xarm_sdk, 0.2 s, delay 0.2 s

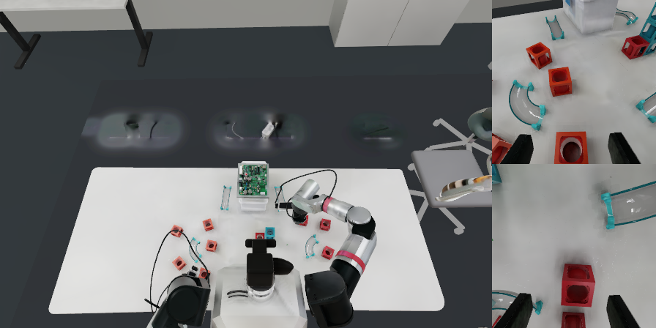R 403 -217 103, -1 -2 -100, 98 -19 0, 67. L 127 248 117, 79 -31 -53, -37 -93 0, 66. Camera -89 17 1425, 51 2 -86, 0 -100 -2
right.set_servo_cartesian([403.1, -216.8, 103.0, -179.9, 1.2, 79.3])
right.set_gripper_position(659)
left.set_servo_cartesian([126.6, 248.2, 116.8, -179.7, -58.0, -21.8])
left.set_gripper_position(658)

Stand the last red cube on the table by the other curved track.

right.set_servo_cartesian([381.8, -40.0, 175.4, -179.8, -8.2, 88.7])
right.set_gripper_position(663)
left.set_servo_cartesian([126.8, 248.2, 116.6, -179.9, -58.1, -21.8])
left.set_gripper_position(661)
